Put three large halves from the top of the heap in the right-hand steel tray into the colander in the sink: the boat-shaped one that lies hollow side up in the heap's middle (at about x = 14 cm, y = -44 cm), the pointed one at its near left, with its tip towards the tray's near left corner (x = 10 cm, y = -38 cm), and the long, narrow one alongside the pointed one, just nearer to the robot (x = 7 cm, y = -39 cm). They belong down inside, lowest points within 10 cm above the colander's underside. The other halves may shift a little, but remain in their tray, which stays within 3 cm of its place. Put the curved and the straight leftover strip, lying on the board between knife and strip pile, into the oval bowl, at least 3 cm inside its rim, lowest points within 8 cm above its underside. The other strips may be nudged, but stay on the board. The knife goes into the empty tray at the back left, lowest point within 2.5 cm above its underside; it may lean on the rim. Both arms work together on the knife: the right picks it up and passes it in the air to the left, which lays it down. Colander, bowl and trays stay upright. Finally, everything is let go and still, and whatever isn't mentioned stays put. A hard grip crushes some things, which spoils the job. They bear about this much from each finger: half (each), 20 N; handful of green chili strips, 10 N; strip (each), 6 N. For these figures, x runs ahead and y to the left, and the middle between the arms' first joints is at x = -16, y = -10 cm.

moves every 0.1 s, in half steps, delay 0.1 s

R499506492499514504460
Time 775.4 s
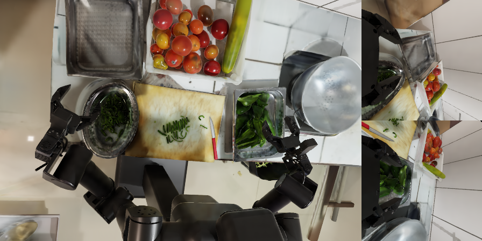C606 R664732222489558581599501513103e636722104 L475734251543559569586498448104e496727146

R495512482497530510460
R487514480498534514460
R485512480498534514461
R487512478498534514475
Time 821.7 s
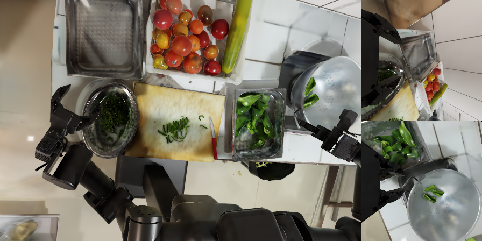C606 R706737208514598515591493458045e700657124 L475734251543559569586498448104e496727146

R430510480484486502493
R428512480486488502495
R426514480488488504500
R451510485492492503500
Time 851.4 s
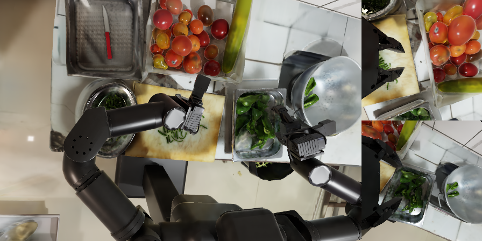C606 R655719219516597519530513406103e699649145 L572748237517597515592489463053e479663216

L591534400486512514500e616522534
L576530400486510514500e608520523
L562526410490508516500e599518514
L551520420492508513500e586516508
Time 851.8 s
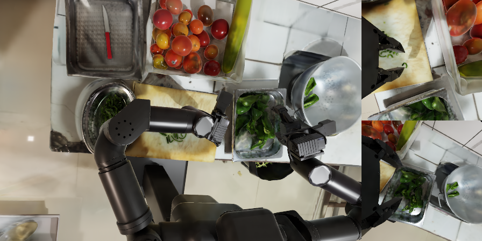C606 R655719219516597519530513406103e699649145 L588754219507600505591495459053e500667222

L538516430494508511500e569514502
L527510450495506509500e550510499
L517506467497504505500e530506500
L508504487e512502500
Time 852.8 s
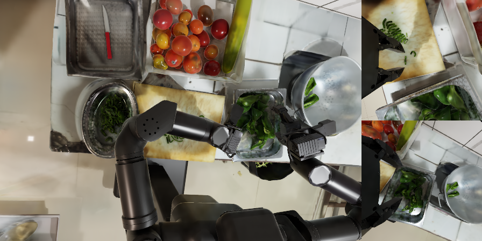C606 R655719219516597519530513406103e699649145 L595757206500600501589500455053e514669223

L500532500
L500526500
L500524500
L502522500
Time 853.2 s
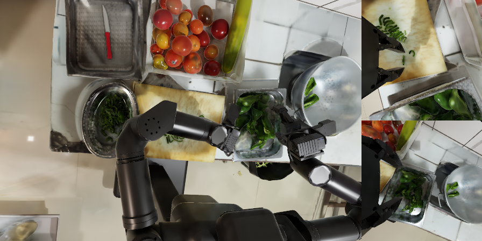C606 R655719219516597519530513406103e699649145 L595763207500600501590500456053e515672223

L502520498
L502514498
L500510498
L500506500500498500485
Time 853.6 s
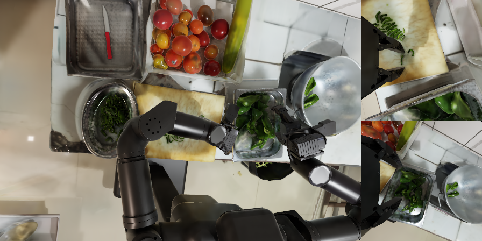C606 R655719219516597519530513406103e699649145 L595765206500600501590500456053e516673222

L502504500500498500485
L502502500500500500488e504492501
L500502500500500500495
hold
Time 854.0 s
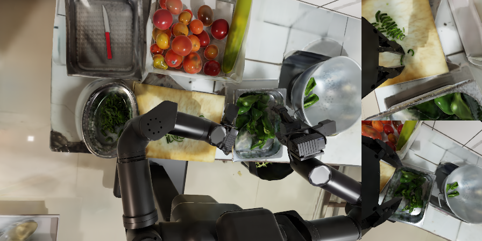C606 R655719219516597519530513406103e699649145 L595766206500600501590500457040e516673222

hold
L500490500
L500478500
L500468502
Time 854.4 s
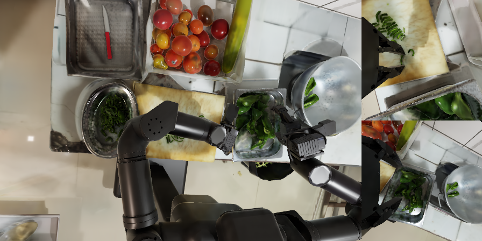C606 R655719219516597519530513406103e699649145 L595765206500600500590500457039e516672222

L501466504
L501466504
L503470504
L503482506
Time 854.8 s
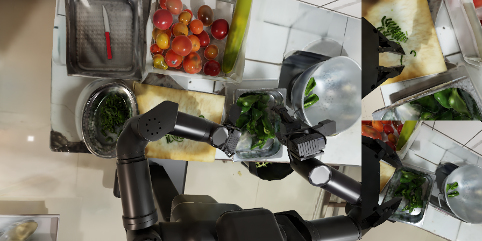C606 R655719219516597519530513406103e699649145 L595759206500600500590500457039e515669223

L501492504
L498496502
L500496502
L501496504
L501496504
hold
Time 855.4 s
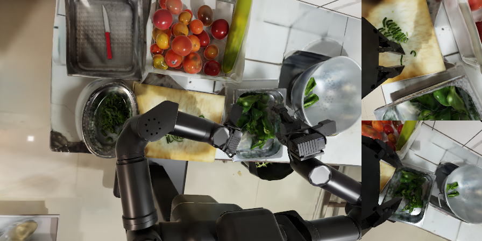C606 R655719219516597519530513406103e699649145 L596758206500600501590500457039e515669223

hold
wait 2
L495500505e492498501
L481500519e478496501
L462500542504498497500e456490500
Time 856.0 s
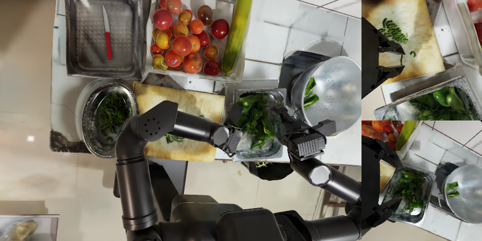C606 R655719219516597519530513406103e699649145 L595757207500600500590501456039e513668223

L440500563506494497500e433486500
L416500573506494499500e416482494
L399500581508492499500e401478488
L381496582508490499500e388474478
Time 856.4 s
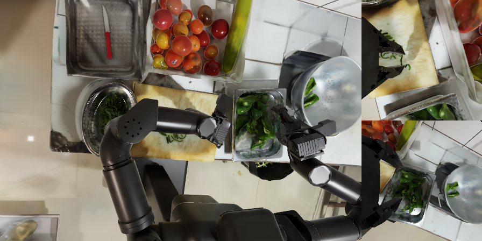C606 R655719219516597519530513406103e699649145 L582757219501600504591501459039e500665222

L364492578508490499500e380474465
L353488572508488499500e373474450
L345486557508488499500e373474436
L340486541506488499500e378476423
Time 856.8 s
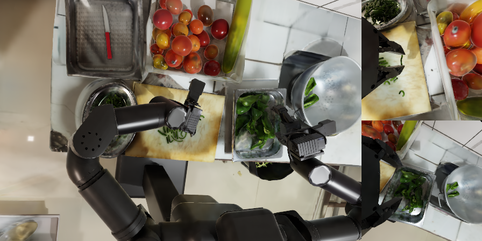C606 R655719219516597519530513406103e699649145 L555756234502599510593502464039e477660215

L342484523504488499500e386480411
L350484508504486499500e397484402
L359488492504486499500e408490394
L372490480502488498500e422496392
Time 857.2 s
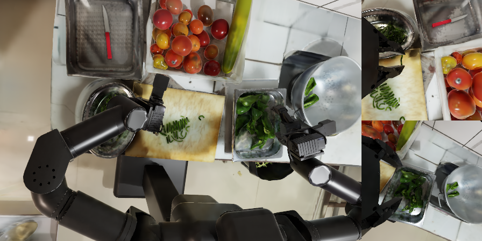C606 R655719219516597519530513406103e699649145 L525753238501599513596503471039e455657197

L387492470501488496500e436498394
L404494465501488496500e449502400
L424496463500490498500e463506412
L441498468500492498500e476506429
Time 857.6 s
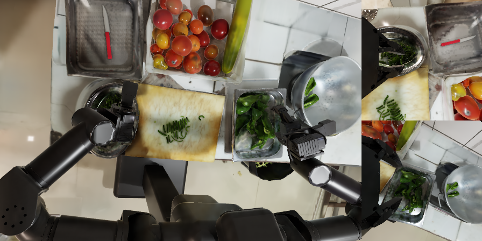C606 R655719219516597519530513406103e699649145 L503751232502599514598501478039e443657178

L459502470500494498500e484504446
L477504479e491504467
L492502489e496502488
hold
